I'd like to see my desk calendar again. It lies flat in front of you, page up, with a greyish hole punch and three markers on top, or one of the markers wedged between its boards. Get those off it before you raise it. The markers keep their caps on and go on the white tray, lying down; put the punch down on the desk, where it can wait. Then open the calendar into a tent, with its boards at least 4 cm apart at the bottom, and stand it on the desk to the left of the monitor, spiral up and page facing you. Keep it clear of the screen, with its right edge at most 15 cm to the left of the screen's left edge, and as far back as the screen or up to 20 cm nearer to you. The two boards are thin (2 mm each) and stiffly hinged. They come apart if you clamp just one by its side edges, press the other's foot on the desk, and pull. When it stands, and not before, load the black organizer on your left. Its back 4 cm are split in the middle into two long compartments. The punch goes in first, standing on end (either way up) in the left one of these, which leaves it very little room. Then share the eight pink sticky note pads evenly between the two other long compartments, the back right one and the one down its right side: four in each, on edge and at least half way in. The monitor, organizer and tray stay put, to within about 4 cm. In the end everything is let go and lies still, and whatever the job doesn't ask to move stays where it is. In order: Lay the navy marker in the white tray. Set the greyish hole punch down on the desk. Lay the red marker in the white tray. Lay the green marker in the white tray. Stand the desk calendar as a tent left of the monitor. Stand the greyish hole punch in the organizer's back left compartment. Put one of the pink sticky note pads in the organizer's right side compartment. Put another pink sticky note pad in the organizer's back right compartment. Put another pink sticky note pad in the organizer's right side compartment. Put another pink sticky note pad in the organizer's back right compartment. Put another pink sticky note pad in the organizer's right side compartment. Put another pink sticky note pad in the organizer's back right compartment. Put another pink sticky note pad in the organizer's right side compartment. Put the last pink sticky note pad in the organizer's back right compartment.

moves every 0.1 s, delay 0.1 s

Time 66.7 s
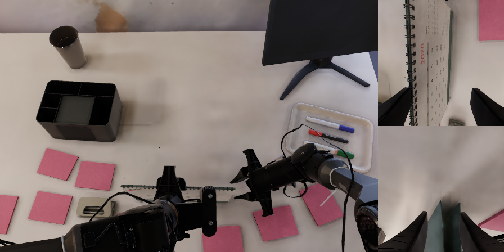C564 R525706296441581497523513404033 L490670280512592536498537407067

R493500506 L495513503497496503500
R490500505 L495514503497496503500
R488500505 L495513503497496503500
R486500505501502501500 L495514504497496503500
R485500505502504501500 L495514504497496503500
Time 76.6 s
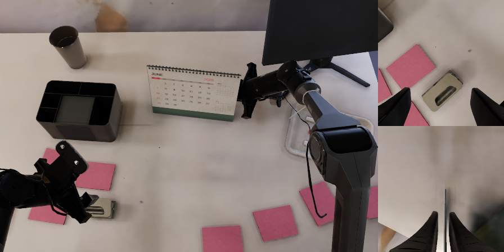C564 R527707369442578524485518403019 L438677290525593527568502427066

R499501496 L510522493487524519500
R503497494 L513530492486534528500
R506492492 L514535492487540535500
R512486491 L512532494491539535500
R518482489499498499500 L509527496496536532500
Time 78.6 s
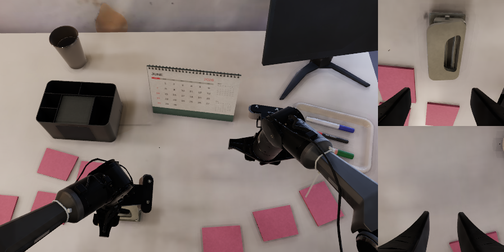C564 R538691310498600509600503493029 L446695286473596505496504400066

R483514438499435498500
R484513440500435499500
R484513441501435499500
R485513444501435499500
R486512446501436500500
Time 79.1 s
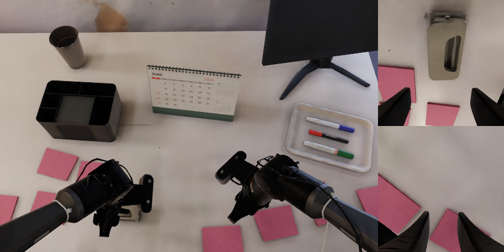C564 R531695284493600504566502576029 L447695286473596505496504400066

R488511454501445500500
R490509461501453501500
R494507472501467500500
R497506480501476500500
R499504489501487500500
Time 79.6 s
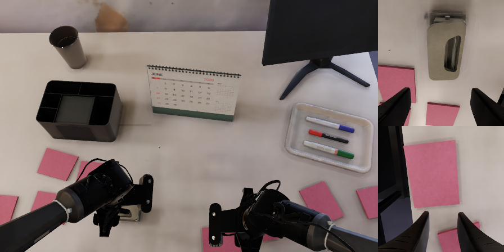C564 R525698268491600499503501600029 L447695286473596505496504400066

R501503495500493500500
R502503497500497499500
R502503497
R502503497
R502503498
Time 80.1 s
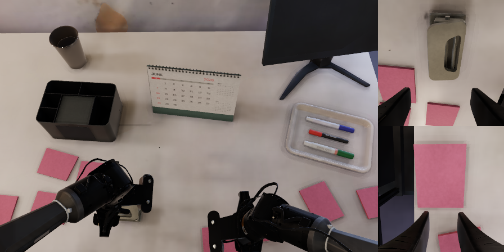C564 R525698267491600499496501600029 L447695286473596505496504400066

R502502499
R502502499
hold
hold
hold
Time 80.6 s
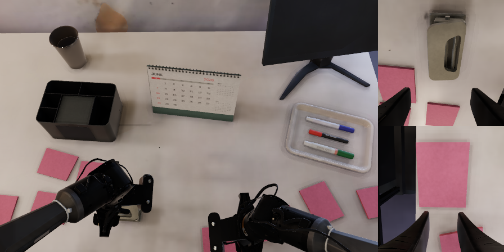C564 R525699266491600498495501600029 L447695286473596505496504400066

hold
R500500501500500500540 L506504499
R500500501500500500540 L512508498499500501500
R500506501500500500540 L525516498498501501500
R499511500500500500528 L535522498498501501500
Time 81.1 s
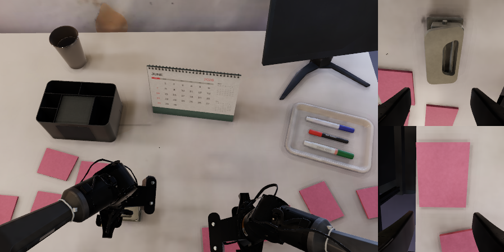C564 R525699266491600499495501600069 L449697285471596504495502400066

R499524500500500500514 L537526497498501500500
R498533499 L535527497498500499500
R497532499 L522527497
R497526499 L511527498
R496518499 L504523498
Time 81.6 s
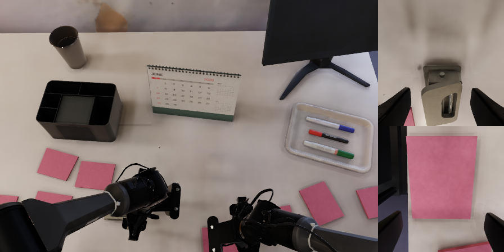C564 R525708266492600499495500600089 L460706285469595502492500400066

R497515499 L500520497
R498511499 L498513497
R499510499 L498507497
R499506499 L498503498
R499503498 L498502498
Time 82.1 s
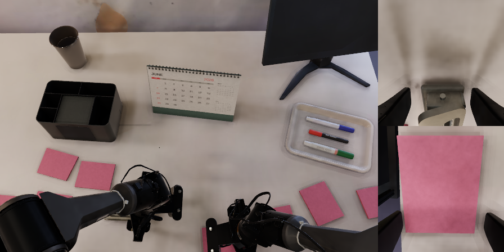C564 R525714266491600500495500600089 L461713285471596502493500400066

R500503498 L498502497
R500503499 L498502498
R500504499 L499501499
R500503499
R500503498
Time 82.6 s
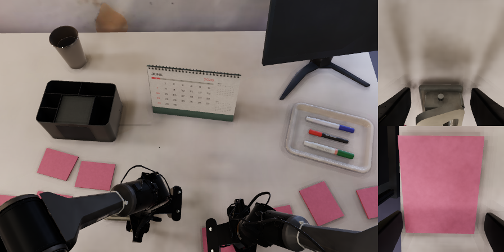C564 R525714266491600500494500600089 L461713284471596502493500400066

R500503498
R500503499
R500504499
R500504498
R500503499
R500503499
R500503499499501500475 L500500500500500500470
R500504498499501500475 L500500500500500500470
R500504499499500500487 L500500500500500500484
R500503499499500500490 L500500500500500500490
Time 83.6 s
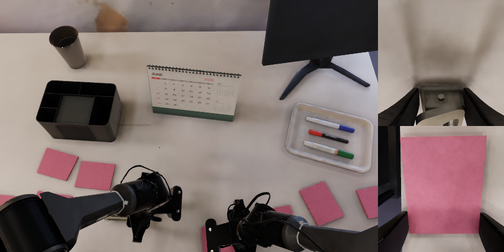C564 R524714266491600499494500600075 L461713284471596502493500400047

R501503499499500500490 L500500500500500500490
R500503499499500500490 L500500500500500500490
R500503499
R500503499
R501503499
R501503499
R501503499
R500503499
R501503499
R501503499
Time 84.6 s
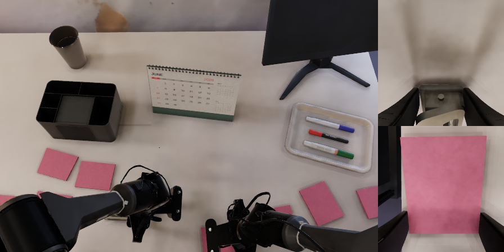C564 R524714266491600499493500600075 L461713284471596502493500400047

R501503499
R501503499
R501503499
R501503499
R501503499
R500495499 L500493500
R500486499500501500490 L500486500
R495468505504509508490 L498474502504495494490
R489451512509516517490 L498463505509489487490
R480433523514525529490 L496453509516480476490
R476423531516532537490 L493448510521474469490
R465438547516530539490 L493442514527469461490
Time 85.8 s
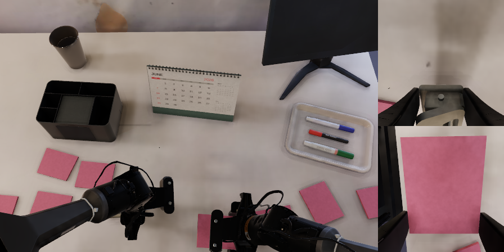C564 R521701269475596510508492599075 L460704286482598508503508400047

R455455559516526539490 L495438518531467456490
R450472565516519535490 L493433523534467454490
R449481565514514532490 L490430526535467454490
R451485563513510529490 L483436531535469461490
R452485559512508529490 L476443536535470467490
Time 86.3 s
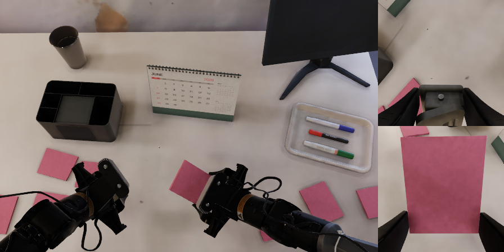C564 R502687293441567545549485586075 L454678293526580553563528427047

R451481559512506530490 L468458539530473478490
R452479559512505531490 L463468542527475487490
R457479555511503531490 L457473545522477491490
R462480549511501529490 L453474548518477491490
R472481535509500523490 L451476551515480491490
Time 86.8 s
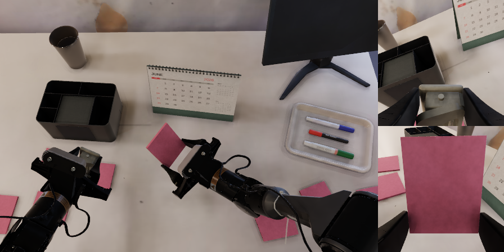C564 R484686316426535557560495580075 L438667309513550585592527470047

R480482525507500518490 L449477553515483491490
R489484514505500511490 L452474552514489489490
R494486509503500507490 L457472550513494488490
R497488506502500504490 L463475546509500485490
R498489505502500503490 L466477543507503484490
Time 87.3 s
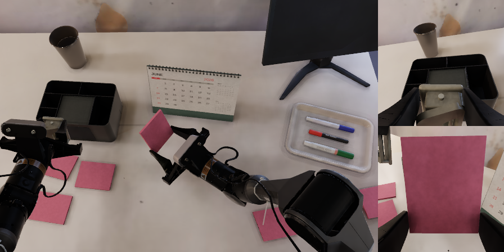C564 R478685323422520559560500580075 L415665329497540591599515496047

R499489505502500503490 L474480533505505486490
R499489505502500503490 L483483524503505490490
R499490504 L493485514503504495490
R499493502 L499487508503503498490
R499496501 L501488505503502500490
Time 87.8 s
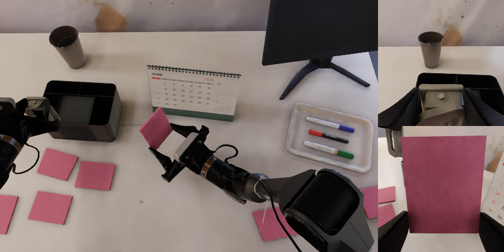C564 R478683324421518559560500580075 L406662340506539592600499494047

R500497500 L501487504504501500490
R500498500 L500487504504501500490
L500487504504501500490
L500489503503501500490
L500493502
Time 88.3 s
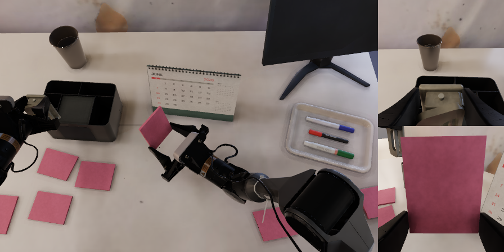C564 R478682325421517559560500580075 L406661341507537593600499492047

L500496501
hold
hold
hold
L500499506
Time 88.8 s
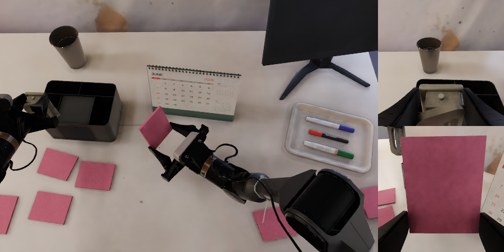C564 R478682325421516559560500580075 L406659341508536593600499492047

L500499513
L500500529
L500503542498500500490
L499504551
L498504553
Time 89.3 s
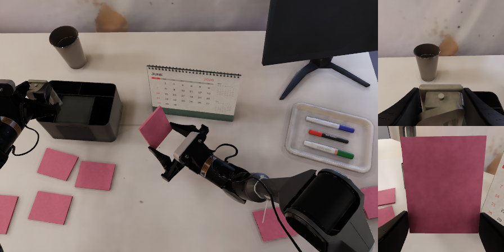C564 R478682325421516559560500580075 L407658351510536593599499490047

L499510547496498501490
L499515541495498500490
L499519528494498500490
L499521519494499501490
L500521511494499501490
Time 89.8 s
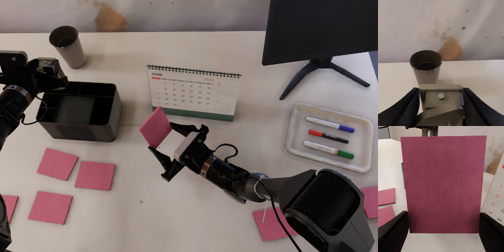C564 R478682325421516559560500580075 L407662369510540591600498490047

L500520508494499501490
L500519505495499501490
L499519503496499502490
L499516501497499502490
L499513501498499502490
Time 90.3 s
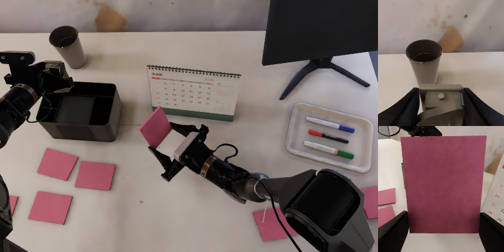C564 R478682325421516559560500580075 L407669371510545589599498490047

L499510503
L500510505
L501509507
L500507508
L500507506500498501490
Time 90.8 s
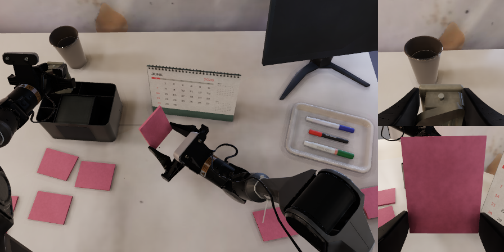C564 R478682325421516559560500580075 L407672373510546588599498490047

L499508504501498501490
L499512500504498501490
L500517496506499500490
L501515496504500500490
L502509498
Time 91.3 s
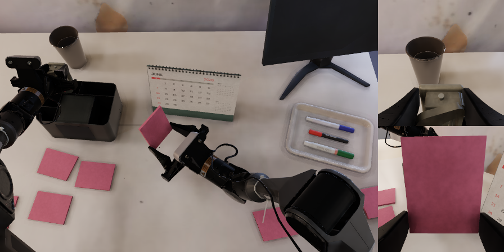C564 R478682325421516559560500580075 L407675374508541591600499491047

L502504499
L502503499
L503503499
L503503499
L502503499
